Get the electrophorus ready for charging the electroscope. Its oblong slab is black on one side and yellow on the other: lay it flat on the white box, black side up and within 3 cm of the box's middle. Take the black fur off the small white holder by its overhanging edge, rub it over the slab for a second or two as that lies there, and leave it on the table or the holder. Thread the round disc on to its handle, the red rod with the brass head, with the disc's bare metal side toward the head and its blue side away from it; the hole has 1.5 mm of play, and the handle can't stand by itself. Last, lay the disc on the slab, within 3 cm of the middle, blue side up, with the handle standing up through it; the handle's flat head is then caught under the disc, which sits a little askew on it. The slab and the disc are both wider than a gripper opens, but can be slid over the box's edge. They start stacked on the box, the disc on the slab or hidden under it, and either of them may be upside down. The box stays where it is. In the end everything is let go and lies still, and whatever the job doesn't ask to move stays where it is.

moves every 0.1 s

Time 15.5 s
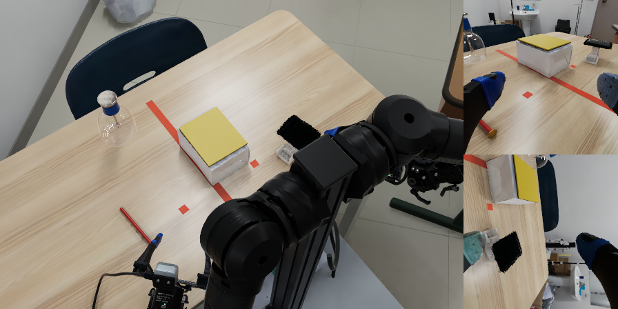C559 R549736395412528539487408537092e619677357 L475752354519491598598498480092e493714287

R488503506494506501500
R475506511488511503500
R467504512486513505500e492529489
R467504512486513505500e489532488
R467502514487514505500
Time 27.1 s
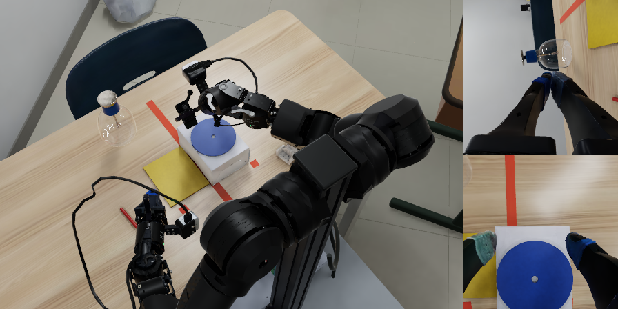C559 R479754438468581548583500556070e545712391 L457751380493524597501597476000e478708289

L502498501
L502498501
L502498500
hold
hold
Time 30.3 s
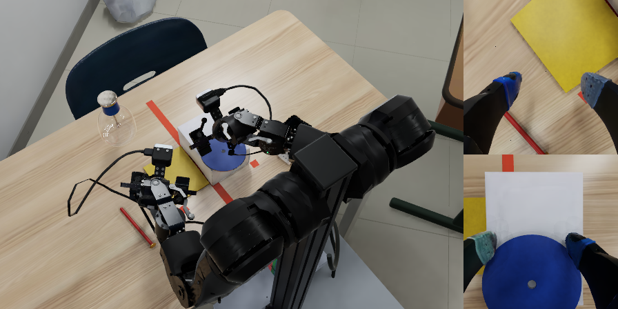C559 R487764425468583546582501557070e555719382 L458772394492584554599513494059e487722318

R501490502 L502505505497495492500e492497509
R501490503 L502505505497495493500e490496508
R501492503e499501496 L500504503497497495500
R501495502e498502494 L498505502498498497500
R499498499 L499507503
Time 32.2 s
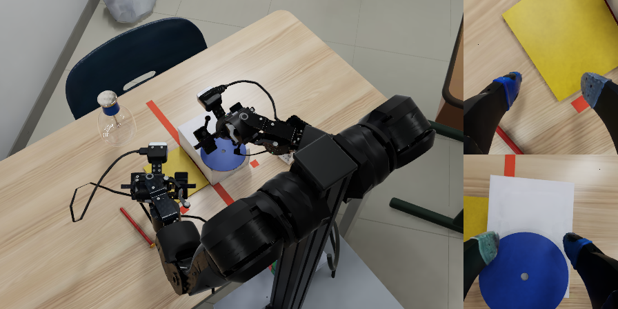C559 R489759425465579551577493564063e558720381 L459776396498587550600501502059e484721323

R511497493514485496494
R510497492513485496492 L504503508500503500500
R511498492513486496494e522502494 L508507516500507500500
R510497493514486497491e522502493 L512507522500509500500e491493520
R510499490512486497493 L511506523500509500500e490491522
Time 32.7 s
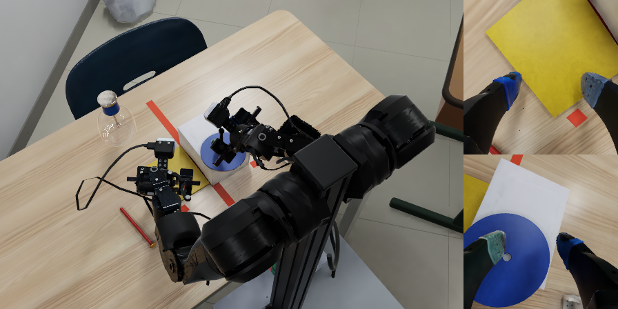C559 R493758422457569558560473576051e569721380 L462779401502587549600501494059e483720327

R511499492513487497491 L507509519500509500500
R510500491513487497494 L505514514500508500500
R510501490513487496492 L503513507499505500500
R510501489513487497494 L501509503
R509501489513487497495 L500507502
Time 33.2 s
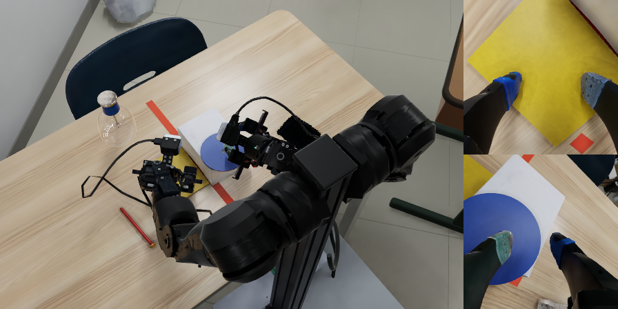C559 R499757418446555563538450577037e580719380 L464784407507586550599501484059e480716336

R510502489513488496500 L500508500
R510501489513488497500 L502507493
R510502489513489497500 L503507486
R510502489513490497500 L506507478e495506477
R510503489512489497500 L507507473e494507471
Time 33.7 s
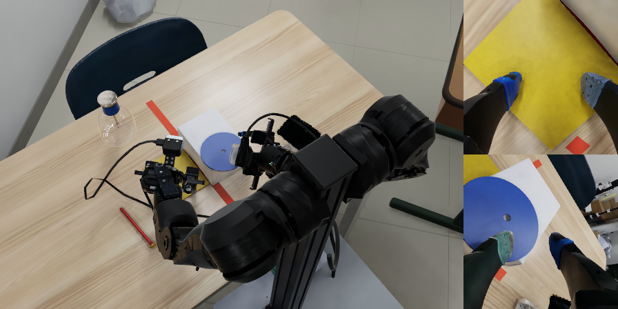C559 R502756413435543563521430568035e588716380 L466784406508585552599501484059e480717334

R511504489512490497500e514496494 L506507470497501500500
R512504490513491497500e512497491 L506507470497500500500
R512504491512492497500 L507507471497500500500
R512502493513492496500 L507507471497500500500
R512504491513492496500 L507507470497500500500
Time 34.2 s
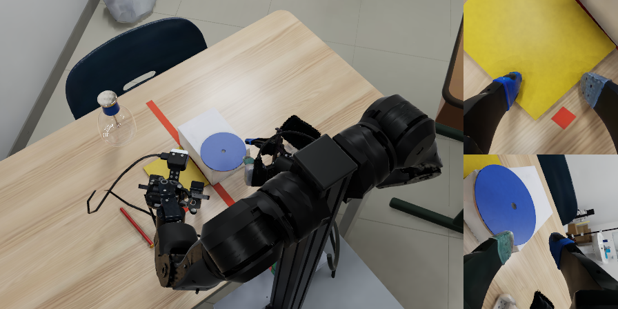C559 R507756409427530562508415552035e593714378 L469784396508585552599502483059e480719322

R511506489512492496500 L507507470497500500500
R510508490513493496500e506500488 L505506478497500499500
R508509490513493496500e504502486 L502506486496500499500
R506513494511495496500 L500506490496499499500
R502513496512494496500 L501506490496500500500
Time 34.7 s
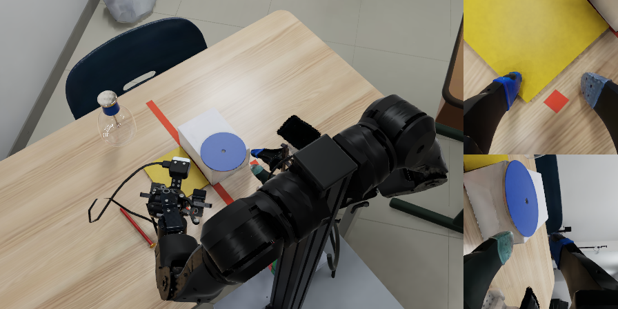C559 R511759404422522558498406533035e594714375 L470784392508585552599501483059e480719317

R499513497512494496500 L501506491497500500500
R498511498510495497500e492507491 L501506491497500500500
R497509499508496498500e493506490 L501506491497500500500
R499509501506498498500 L501506492e496498498
R499509500507498497500 L500505493e495498498
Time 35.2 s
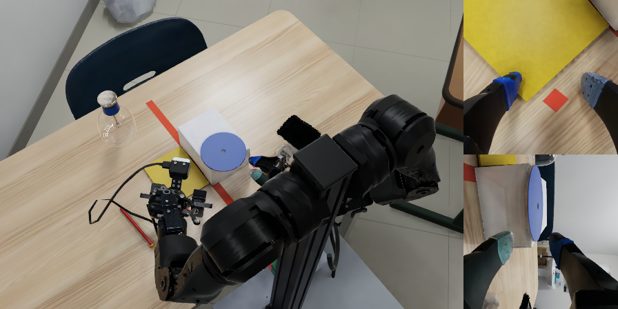C559 R510764403418516555490402514035e591717371 L470784392507585552599501484060e480719317

R498508500507497497500 L500505493497501500500
R498506501506497498500 L501505493
R499503501503499499500 L500505493
L500505494
L501505494
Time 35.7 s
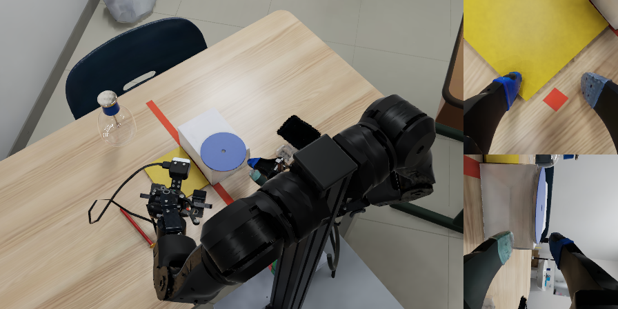C559 R509766403417515554488401508035e589718371 L470784392508585552599501484060e479719317

L501505494
L500505494
L501505494
L500505494
L500505494
L501505494
L501505494
L500505494
L500505494
L501505494
L498495502491500501490
L496485511484500502490
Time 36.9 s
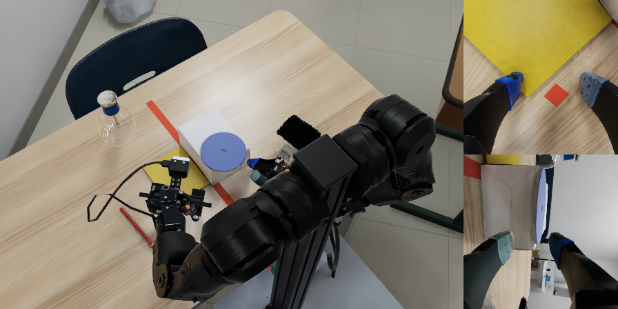C559 R509766403417515554487401508035e589718371 L470784391507588547599501484056e479719318

L493485527484500503486
L491486545490500502491
L492491551493501502488
L493497548494501502492
L498500534
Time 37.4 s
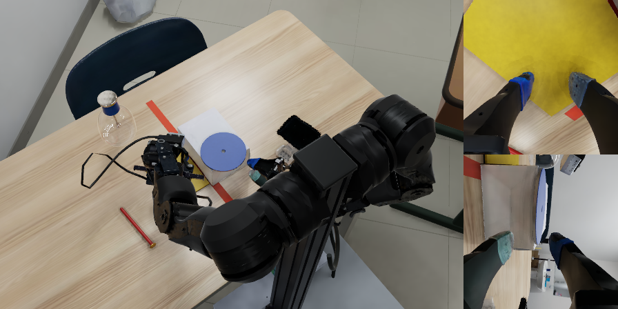C559 R509766403417515554487401508035e589718371 L464784401503598517599500483035e479711344

L502504520
L500500500500500500500
L500500500500500500500
L500496505
L501496505
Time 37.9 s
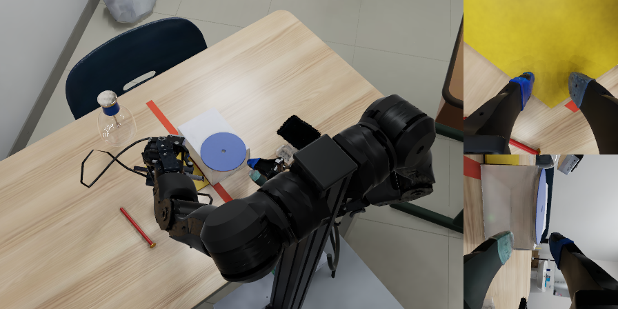C559 R509766403417515554487401508035e589718371 L464785398502599512599500483035e479711345

L502496508503500500500
L501497508503500500500
L501496509503500499500
L501496509503500499500
L500497507503500500500
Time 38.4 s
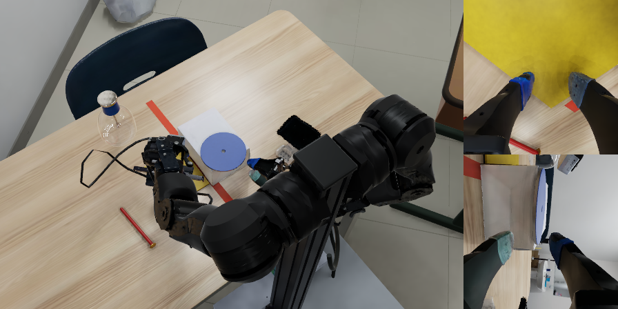C559 R509766403417515554487401508035e589718371 L464785398502599512599500483035e479710345

L499497506
L500497504
L500498503
L500498503
hold
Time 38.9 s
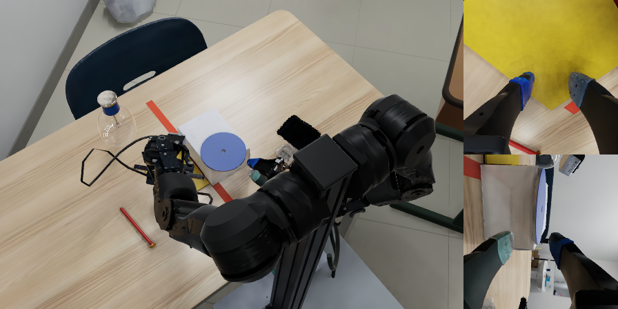C559 R509766403417515554487401508035e589718371 L464784399503599514599500483035e479711345

hold
L500497502
L500494503
L501494508503500500500
L502497512505499499500
L502499511505499499500
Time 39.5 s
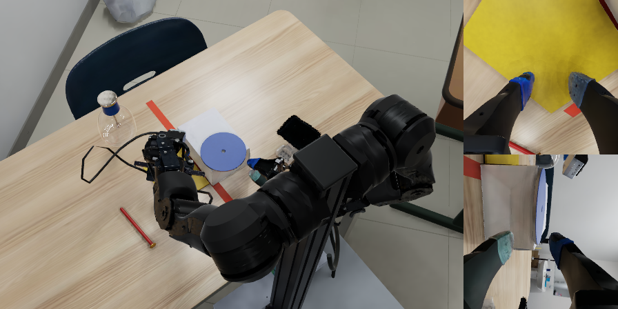C559 R509766403417515554487401508035e589718371 L465783402503598517599500483035e479710346

L501499506
L501499506503500500500
L501500507504500499500
L501500508504500499500
L501500507503500500500
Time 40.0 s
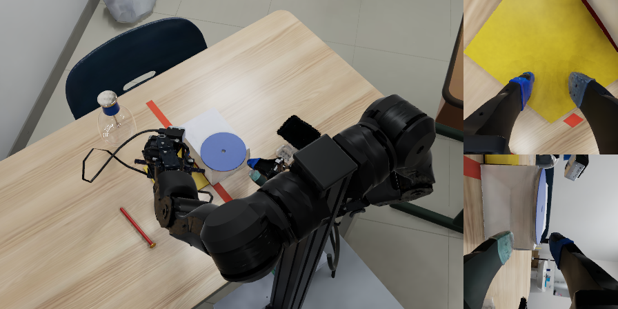C559 R509766403417515554487401508035e589718371 L465783405504597523599500484035e479710346

L502499505
L502500502e496496501
Le495496501
L497499500
L495499499
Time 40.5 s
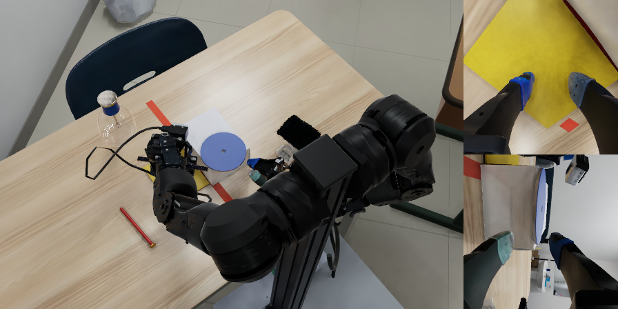C559 R509766403417515554487401508035e589718371 L467782407504597525599500483035e479709347

L497500500
hold
hold
hold
hold
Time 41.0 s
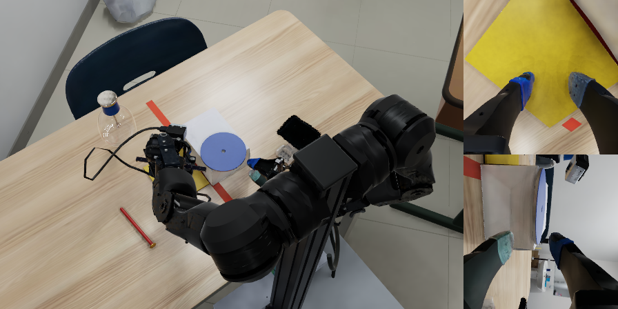C559 R509766403417515554487401508035e589718371 L466782406504597525599501484035e478709347

L501502500
L501505500
L500506499
L502506500
L502505500
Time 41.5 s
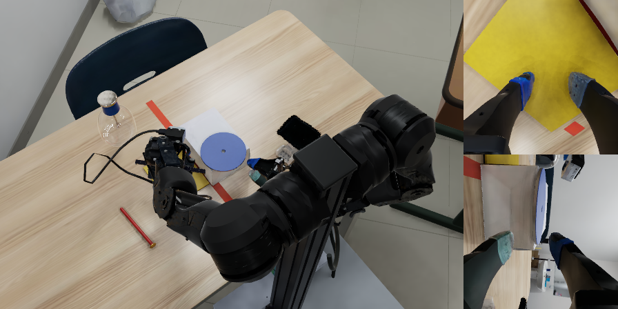C559 R509766403417515554487401508035e589718371 L465785406503597525599500485035e479708348

L502506498
L503507494
L504508489
L506509483
L508508477
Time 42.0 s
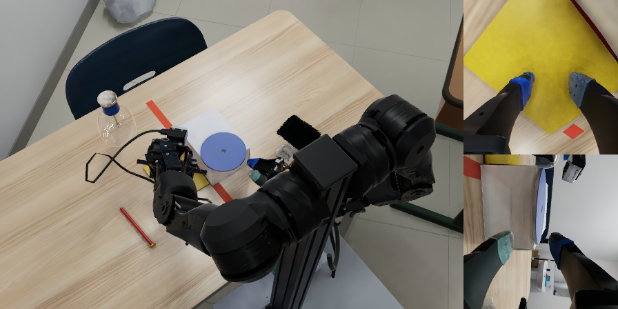C559 R509766403417515554487401508035e589718371 L466784406503596528599502483035e478710345

L508508474497500499500
L506508474497500499500
L504508480497500499500e494504485
L503508480497500499500e494503486
L503507479496501500500
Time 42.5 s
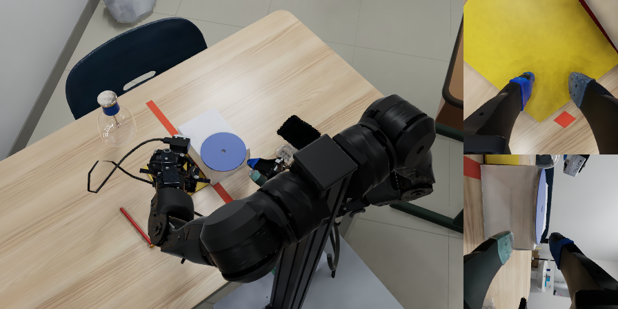C559 R509766403417515554487401508035e589718371 L468784400504596529599501483035e476713337

L503507479496500500500
L502507484496500500500
L502507484496500500500
L503507483496500500500
L504507482496500500500
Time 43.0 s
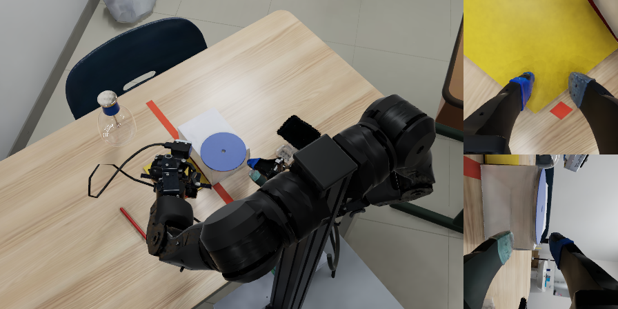C559 R509766403417515554487401508035e589718371 L469784397504596529599501483035e475714333

L503507482496500500500
L503507484497500500500
L502507486497500500500
L501507488496500500500
L501507489496499500500
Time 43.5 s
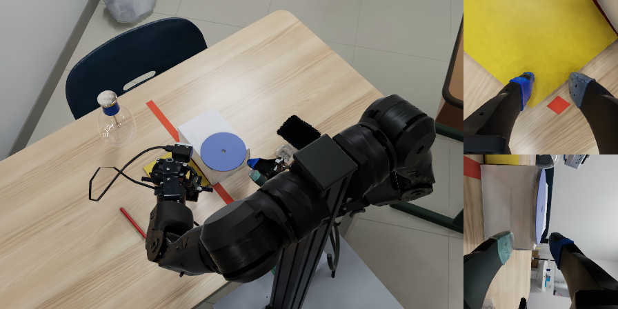C559 R509766403417515554487401508035e589718371 L470784395504596529599501483035e475715330

L501507489496500500500
L501507489496500500500
L501507490496500500500
L501507490496500500500
L501507490497500500500
L501507490497500500500
L501506491497500500500
L501506491496500500500
L501507491496500500500
L501506491497500500500
L501506491497500500500
L501506491497500500500
L501506491497500500500
L501502492497499499500
L500497493497497499500
L499492496500490498500
L499488502504484496500
L498485507507482495510
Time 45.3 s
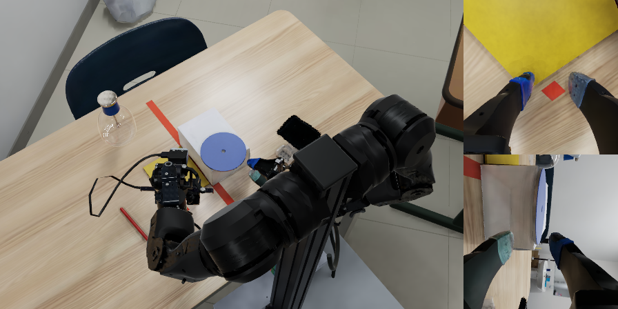C559 R509766403417515554487401508035e589718371 L470784391503597525600497500037e475716327

L496482513509482496510
L493484514508482496512
L491487515508482496507
L490488516508482496509
L490489516509482496507
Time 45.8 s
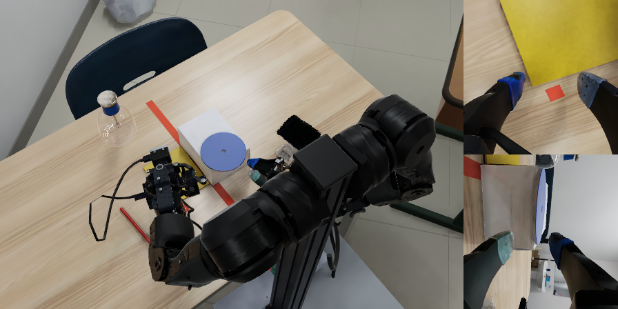C559 R509766403417515554487401508035e589718371 L466781392500595531595491529052e477717324

L490490517509482497500
L489491516508482497500
L491494516508483496500
L491498515508484497500
L495503512506491498500
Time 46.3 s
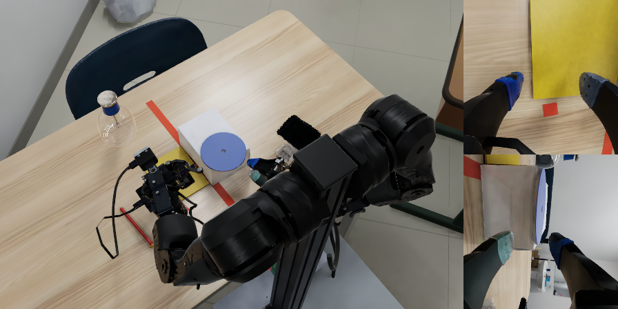C559 R509766403417515554487401508035e589718371 L461781395495592539581481555056e480719325

L499505510504497500500
L498504510503499501500
L498501511504500501500
L497499511504499501500
L497500509503499501500
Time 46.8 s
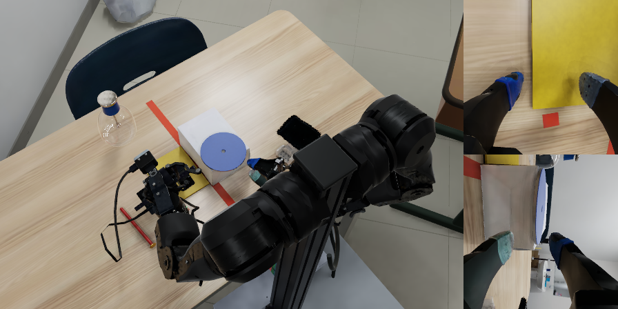C559 R509766403417515554487401508035e589718371 L461784396494591540580480557056e481719327

L501500508
L504500508
L507500509
L509500509
L511500510
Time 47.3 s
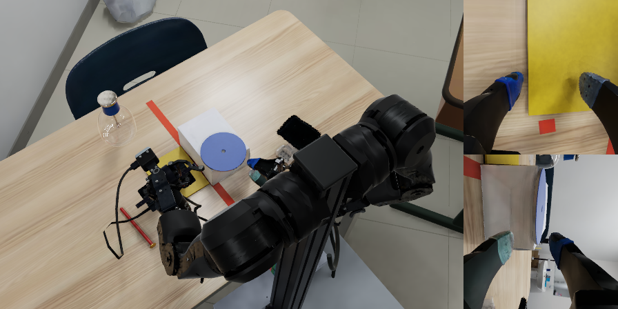C559 R509766403417515554487401508035e589718371 L460784399492591541580482557056e481719329

L513500510
L512497509
L511493507502501497500
L510490506502501497500
L506488507
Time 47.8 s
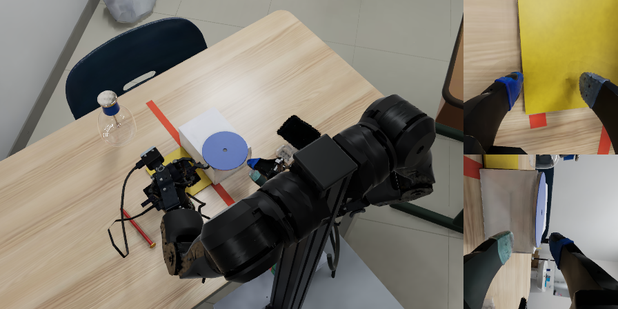C559 R509766403417515554487401508035e589718371 L464784398494592539580481557056e482719329

L502483510503500500500
L500480512504500501500
L500478513505500501500
L501479512505500502500
L499485510504500502500
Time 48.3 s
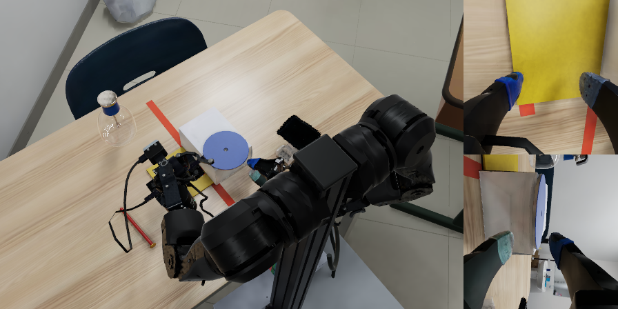C559 R509766403417515554487401508035e589718371 L467779400496592540580479557057e482719328

L497490509504500501500
L496492508503499501500
L496492509503499502500
L496492509504500502500
L496491510504500502500
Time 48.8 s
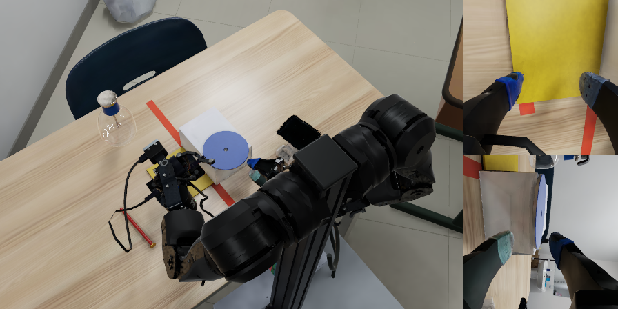C559 R509766403417515554487401508035e589718371 L467778400495592540580480557057e482719327

L497493508503500501500
L498495505
L499497503
L499498502
hold
